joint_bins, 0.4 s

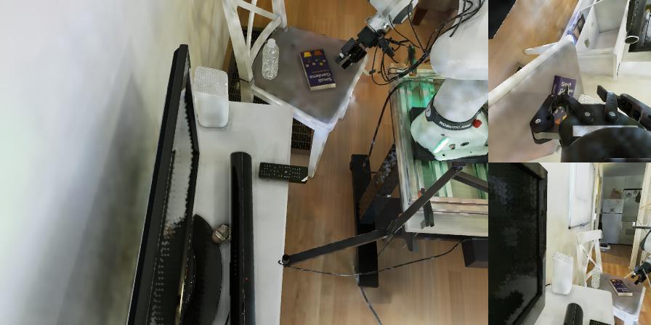R joints -89 70 8 -95 46 124 -68, 213 -427 -28, 64 46 -61, 51 34 79, 70. Camera 520 712 1296, 3 -46 -89, -100 -7 1

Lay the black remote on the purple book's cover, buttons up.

130 128 126 129 129 126 127 203
